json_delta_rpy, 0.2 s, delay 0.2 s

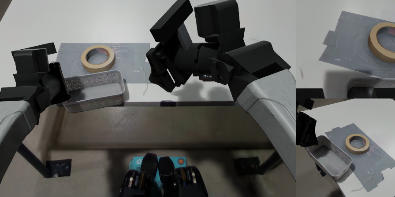R 454 5 176, 51 70 -50, 83 -56 6, 48. L 495 281 44, 76 13 -64, 23 -97 7, 18. Camera 73 21 611, 58 2 -81, 0 -100 -2

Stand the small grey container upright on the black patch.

{"right": {"grip": 0.64}, "left": {"rotation": {"roll": 0.0, "pitch": -0.1, "yaw": 0.0}, "grip": 0.00}}
